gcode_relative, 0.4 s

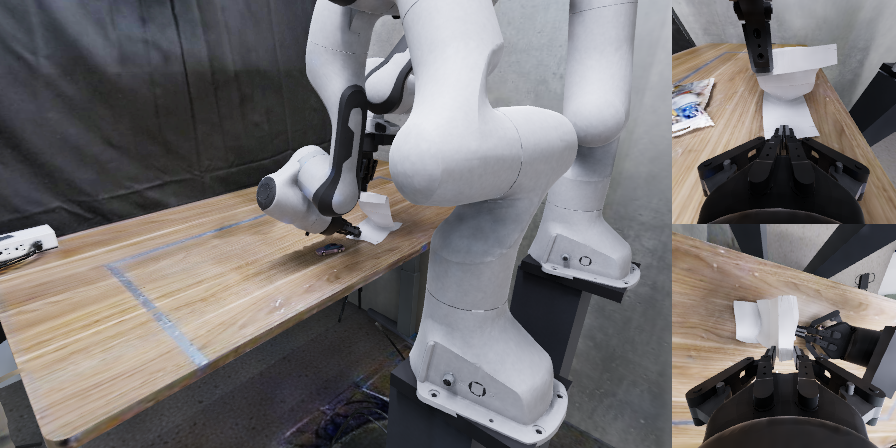R 465 -56 123, -3 14 -99, -19 97 14, 27. L 439 -8 25, -1 -84 -54, -100 0 1, 2. Camera -213 734 466, 64 -66 -39, -72 -70 0

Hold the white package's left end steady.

T1 G91 G1 X-0.1 Y-0.1 Z1.3 A0.0 B0.0 C0.0 S25.4
T2 G91 G1 X-0.5 Y0.2 Z-0.1 A0.0 B0.0 C0.0 S0.3
